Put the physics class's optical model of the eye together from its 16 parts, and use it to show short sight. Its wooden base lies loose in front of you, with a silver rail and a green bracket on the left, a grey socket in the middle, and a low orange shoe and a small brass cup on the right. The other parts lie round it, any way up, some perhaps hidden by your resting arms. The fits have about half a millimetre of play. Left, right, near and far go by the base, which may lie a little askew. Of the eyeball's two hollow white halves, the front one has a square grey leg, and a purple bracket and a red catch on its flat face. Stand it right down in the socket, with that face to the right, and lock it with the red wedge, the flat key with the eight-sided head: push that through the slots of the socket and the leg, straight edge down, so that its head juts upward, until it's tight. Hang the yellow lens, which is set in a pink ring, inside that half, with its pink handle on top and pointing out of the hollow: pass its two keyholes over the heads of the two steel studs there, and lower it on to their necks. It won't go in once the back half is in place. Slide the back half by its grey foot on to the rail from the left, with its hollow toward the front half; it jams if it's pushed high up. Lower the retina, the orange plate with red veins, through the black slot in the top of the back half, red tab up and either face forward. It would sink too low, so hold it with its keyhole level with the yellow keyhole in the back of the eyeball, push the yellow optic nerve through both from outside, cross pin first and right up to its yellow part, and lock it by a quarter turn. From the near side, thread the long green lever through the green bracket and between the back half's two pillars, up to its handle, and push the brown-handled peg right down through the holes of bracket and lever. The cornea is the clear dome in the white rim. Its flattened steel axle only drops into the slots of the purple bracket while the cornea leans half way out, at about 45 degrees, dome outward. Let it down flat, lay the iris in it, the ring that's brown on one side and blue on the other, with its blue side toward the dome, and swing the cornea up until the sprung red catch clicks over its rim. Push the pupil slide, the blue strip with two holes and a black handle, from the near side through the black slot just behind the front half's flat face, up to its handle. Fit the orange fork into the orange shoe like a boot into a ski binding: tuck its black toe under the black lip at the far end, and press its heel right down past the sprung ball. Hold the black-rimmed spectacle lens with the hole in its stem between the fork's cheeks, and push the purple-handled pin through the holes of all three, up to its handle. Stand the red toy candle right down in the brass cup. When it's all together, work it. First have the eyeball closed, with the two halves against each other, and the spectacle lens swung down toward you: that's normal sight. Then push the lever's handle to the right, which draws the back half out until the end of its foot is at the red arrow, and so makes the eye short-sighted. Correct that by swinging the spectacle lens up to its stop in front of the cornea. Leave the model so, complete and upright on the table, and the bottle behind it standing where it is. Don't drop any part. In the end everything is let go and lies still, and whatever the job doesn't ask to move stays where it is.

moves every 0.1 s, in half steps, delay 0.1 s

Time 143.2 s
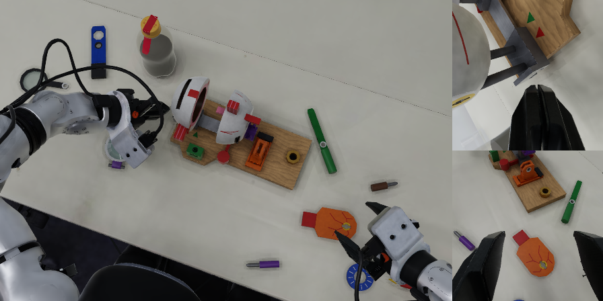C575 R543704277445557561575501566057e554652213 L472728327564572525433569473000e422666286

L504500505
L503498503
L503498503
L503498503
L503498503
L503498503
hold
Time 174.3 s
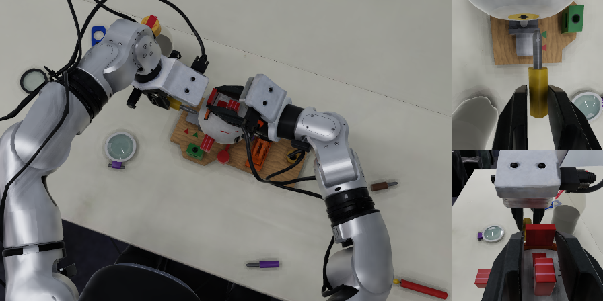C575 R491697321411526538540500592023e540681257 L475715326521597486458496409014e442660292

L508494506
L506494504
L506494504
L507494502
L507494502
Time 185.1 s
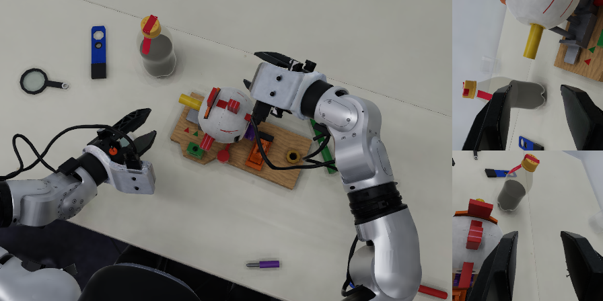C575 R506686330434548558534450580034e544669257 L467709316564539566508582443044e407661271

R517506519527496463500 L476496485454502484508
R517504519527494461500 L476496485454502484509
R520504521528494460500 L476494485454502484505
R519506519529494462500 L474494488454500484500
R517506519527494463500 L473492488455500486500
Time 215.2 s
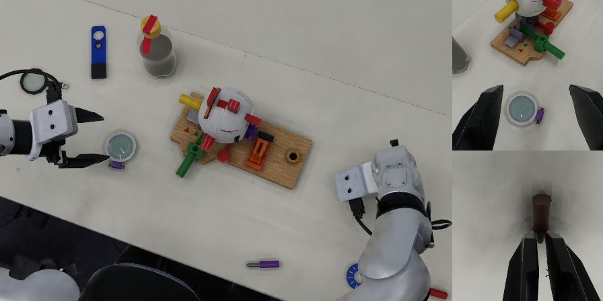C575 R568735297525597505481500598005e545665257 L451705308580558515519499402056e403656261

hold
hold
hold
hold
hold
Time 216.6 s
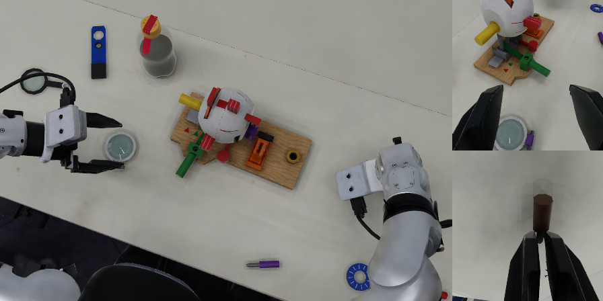C575 R563728295518598504484499599005e547659254 L462703303590543500503495400050e405659267

R437476503501508527496 L539488484500516477493
R436476504504508528496 L537488485500516477485
R427474504503508533496 L541486484500518477485
R436476505504508528496 L537490485499516479491
R431474507504508528497 L537488485501516478494
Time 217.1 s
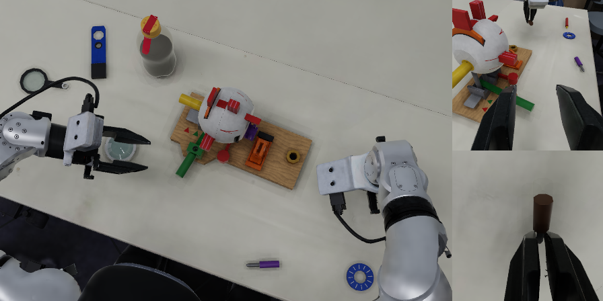C575 R551724294498600503491497600005e548656252 L470701299595528489489495401032e408662272

R424472506505510532496 L543486483500518475495
R434472506504508528496 L537488485501516478500
R430472506504508530497 L538488489502512480500
R424470506505508532497 L544490487502512480500
R434472506504506528497 L540492488501510485500
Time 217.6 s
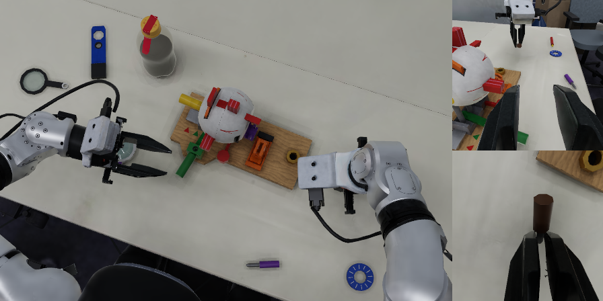C575 R536720293477597503501497600005e549654250 L479700295596512476476497403027e411667277

R430472506504506530497e507504491 L535492492501504491500
R422468508506508534497e507504491 L534496494
R432470507504508528497 L531498491
R428468506504508530497 L518498491
R423468504504510535497 L507496495
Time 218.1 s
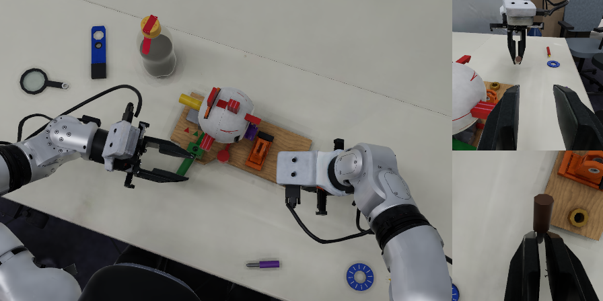C575 R523716293458590506509497600005e550654249 L484700295597510477477498403027e414669280

R432472505504506530496 L505496496
R429472504504508530496 L505496496
R425470503505508532496 L505496496
R432472500504506528496 L503496497
R439472500503506527496 L503498497
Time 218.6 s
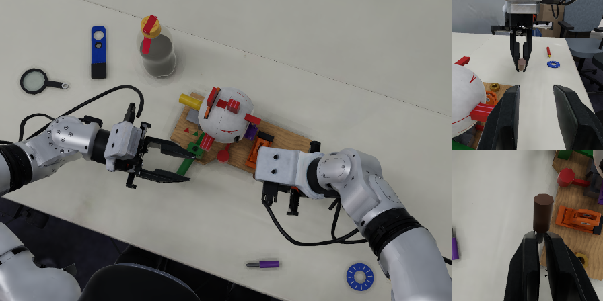C575 R511713292442581510515499599005e550655248 L485699294597510476476498403027e414669280

R444472503503506527496
R443474501503506527496
R452476502504504522496
R463480503505502515496
R469480502505500513496
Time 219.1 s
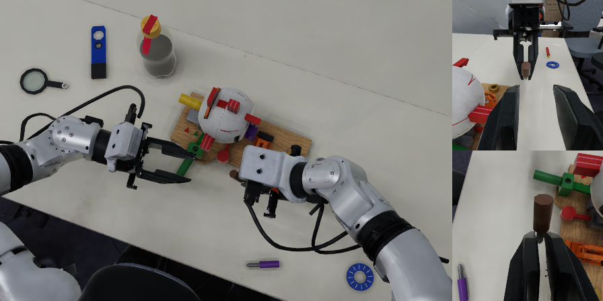C575 R502710292432572514521501598005e550656248 L485699294596510476476498403027e414669280

R471482502504500511496
R472482504504500511496
R471482502504500511496e503512501
R472482504502500512496e502514499
R473480503504500511496
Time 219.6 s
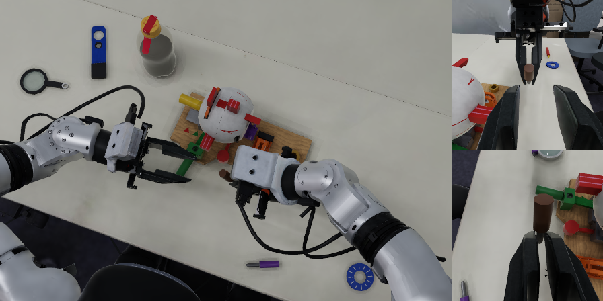C575 R498710292428567515523503597005e551657248 L485699294596510476476498403027e414669280

R477480506505500509496
R484484503505500507496
R489486504504498505496
R491486503504498505496
R491486503504498505496
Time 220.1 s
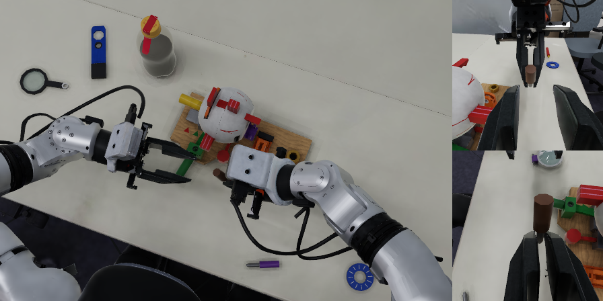C575 R496709292426566516524503597005e551659248 L485699294596510476476498403027e414669280

R491486503506498504496
R492486503505498502496
R494490502
R496494501
R499496503
hold
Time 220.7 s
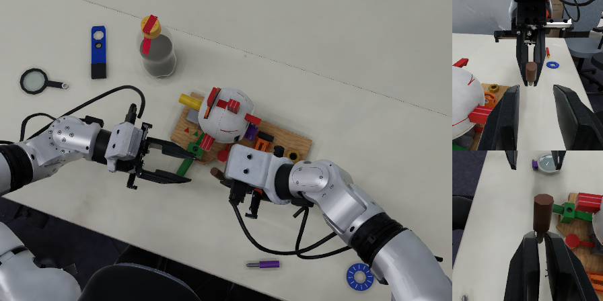C575 R495707293425564516523502597005e551658248 L485699294596510476476498403027e414669280

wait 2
L515500499501502504500
L527500499503502508500
L528502496503502508500
L524506496500500506500
L520506497
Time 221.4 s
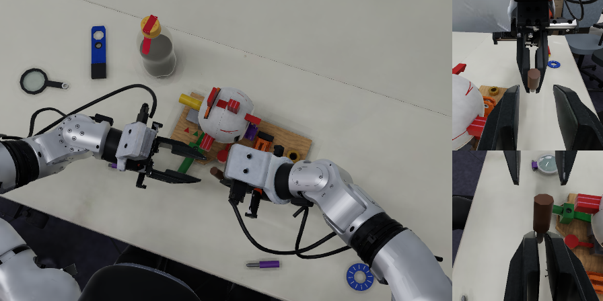C575 R495707293425564517523501597005e551658248 L489699294596514475475499403027e416668282

L520504497
L518502498501500502500
L516500497
L514500497
L514502497
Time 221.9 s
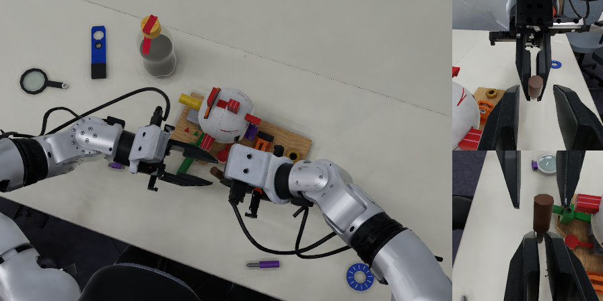C575 R495707293425564517523501597005e551658248 L493700293596515475475499403027e417669283

L512502498
L508500499501500502493
L503498501501500502493
hold
hold
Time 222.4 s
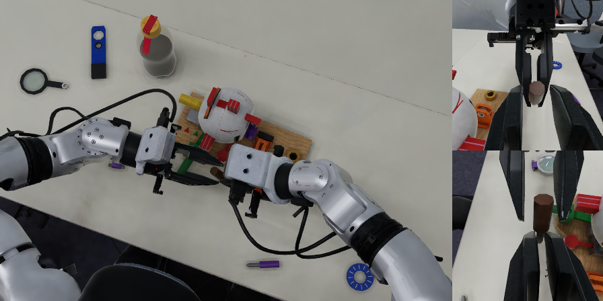C575 R495707293425564517523501597005e551658248 L495700293596516475475498403021e418669284

hold
hold
L500500500502500499479
L500500500502500499479
L500500500500500500489
L500500500500500500489
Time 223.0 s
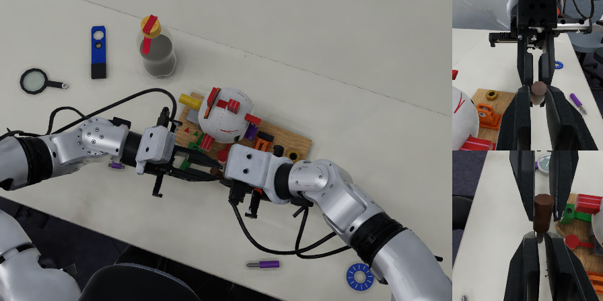C575 R495707293425564516523502597005e551658248 L495700293596516475475499403011e418669284

L500500500499500498489
hold
hold
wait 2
R500500500500500500514 L474500505
R500500500498500501514 L449498512
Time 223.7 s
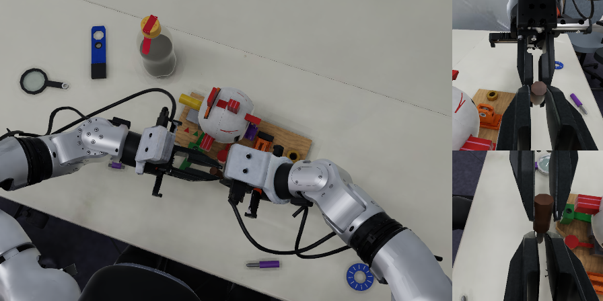C575 R495707292425564516522502598007e551658248 L494700293596515475474499403011e417669283

R510494499498500501511 L425498522499498503490
R520486495 L421498530
R520482495 L435498525501498502490
R532476493503504501500 L462512530502498512490
R542472487503506503500 L484524539505496521490
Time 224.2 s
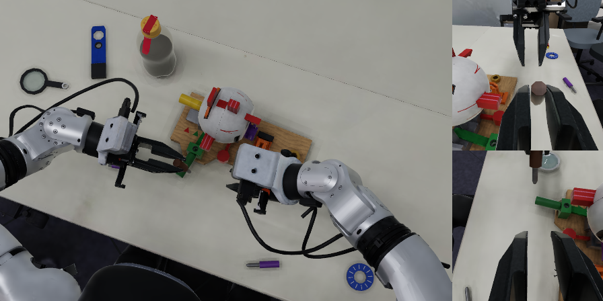C575 R501704292426565518525501597017e553656243 L480701297595519474473499404011e414667281

R561478481503516503515 L505540545505496532490
R565490475502522506515 L518548545506496536490
R549500476499520504509 L516542535504496530490
R550506474499522504520 L513542536506494528490
R556508472500526506520 L515542537506494528490
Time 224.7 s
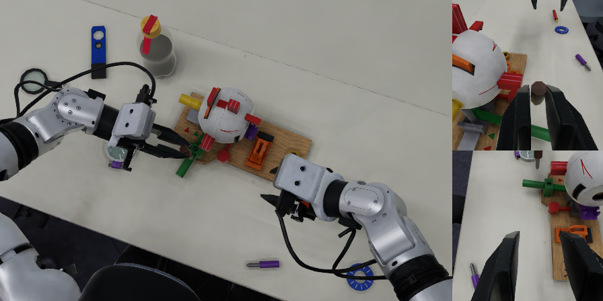C575 R513701288428563530538500592039e556654232 L483708304589537475473498404011e418667284

R557510474500526506512 L514536533505496526490
R555510474500524506508 L507530527503496520490
R563510474502528506506 L501526521503496514490
R559510475499526504500 L502522516503496508490
R553508477499524504500 L500512513502496506490
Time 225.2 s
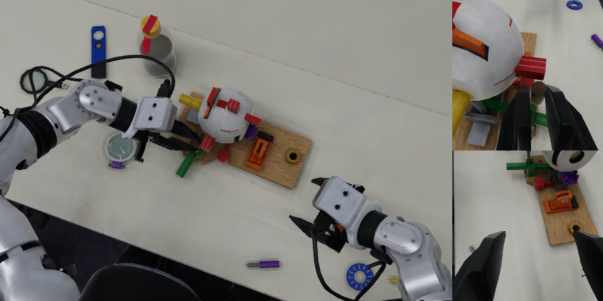C575 R527703283435560546557499582056e556653221 L486714308584549476474498404011e423668287

R550508480499522504500 L499506509
R552510480499524504500 L498502505
R543510483499520504500 L498500505
R527508486499514504500 L498500505
R523508488499512503500 L498500505
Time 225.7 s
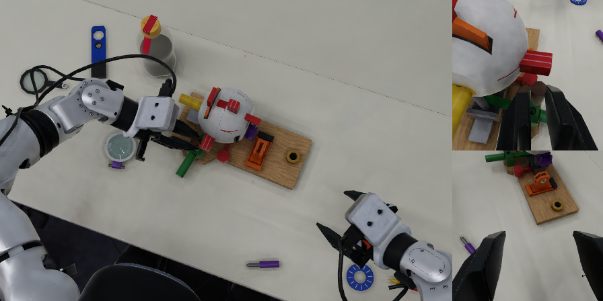C575 R537703280441558556569499573056e555652215 L486715308583550477474497403011e423668287

R521508488497510503500 L499500504
R523510488497510503500
R521510488497510503500
R521510488497510503500
R521510488497510503500
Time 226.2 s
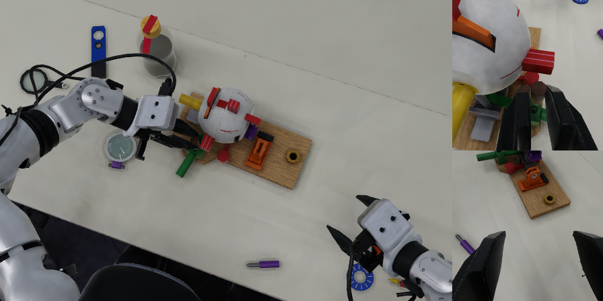C575 R540703279444557560572499569056e554652214 L486715309583550477475497403011e423668287

R521510488497510503500
R515508488498508501500
R509508490
R504508492
R501510491
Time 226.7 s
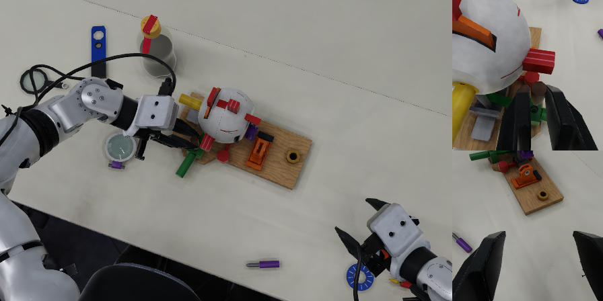C575 R543703279446557562575499566056e554651213 L486715309583551477475497403011e423668287

R501510491
R501510491
R500508494
R501504496
hold
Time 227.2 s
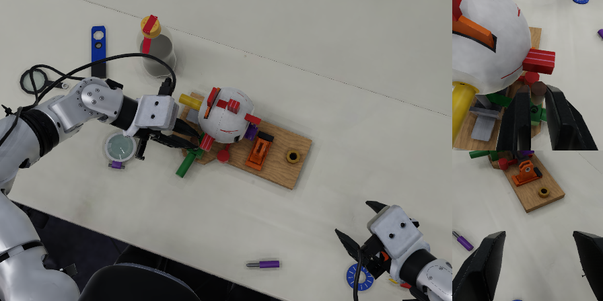C575 R543704278446558562576500566056e554651213 L486715309583550477475497403011e423668287

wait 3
L494498502502500499490
L491496505506500498490
L491496505
L492500503
L496502499
L494502500
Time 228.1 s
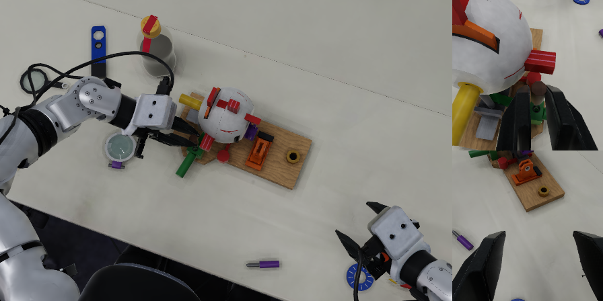C575 R543704278447558562576500565056e554651213 L485714309584550478475500403011e423668287

L496502499
L496502499
hold
hold
hold
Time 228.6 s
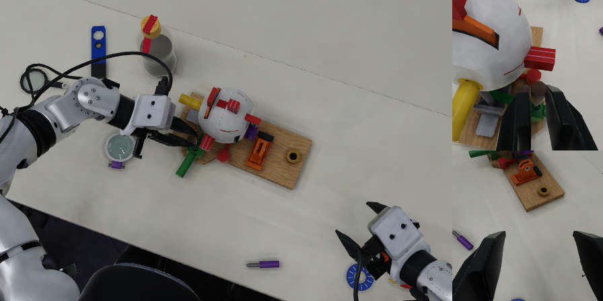C575 R543704278447558562576500565056e554651213 L485714309584550479475500403011e423668287

hold
L500502500
L500504500499498503490
L500504500
L499506498
L500508500
L500510500
L500514500
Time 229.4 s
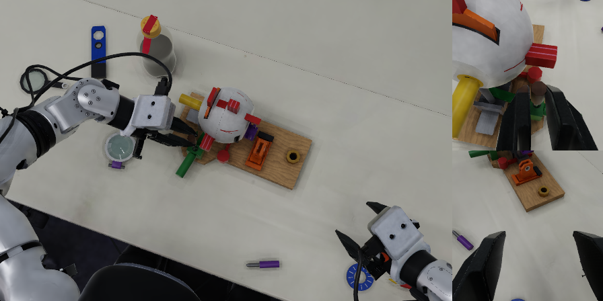C575 R543704278447558562576500565056e554651213 L485715309584551479476499403011e423668287

L502518499
L502516499
L502514499
L500516500
L500516500
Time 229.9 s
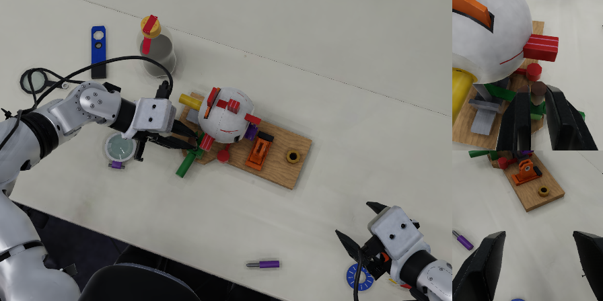C575 R543704278447558562576500565056e554651213 L485718309584550479476500403011e424670287

L500518500
L498520501
L498516501
L498510501
L498506501
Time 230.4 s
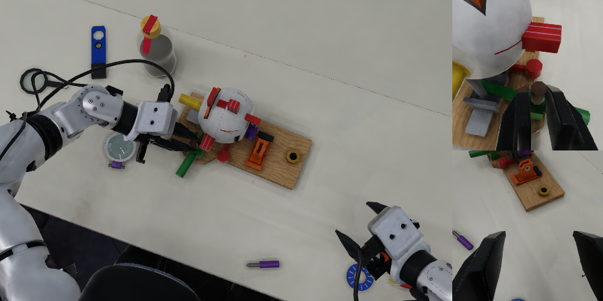C575 R543704278447558562576500565056e554651213 L485720309584550479476500403011e424672287

L498506501
L497504499
hold
hold
hold
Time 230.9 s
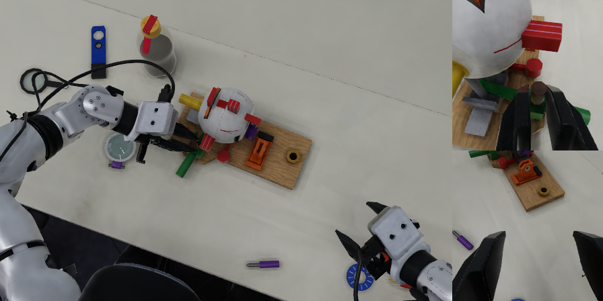C575 R543704278447558562576500565056e554651213 L485721309584550479476500403011e424672287

hold
L500504500503500501490
L500506500504500505490
L502508499506500506490
L504510499506498506490
L502504499
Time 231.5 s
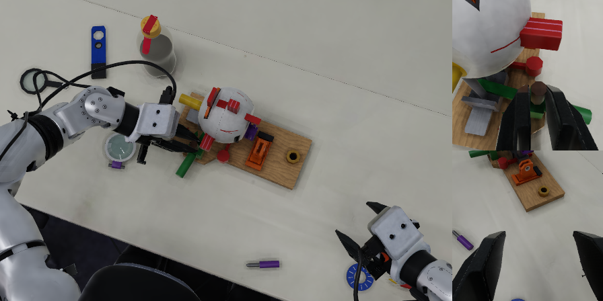C575 R543704278447558562576500565056e554651213 L485722309582553481476501403011e424672288

hold
hold
hold
hold
L502500499500500500514
L502500499500500500513
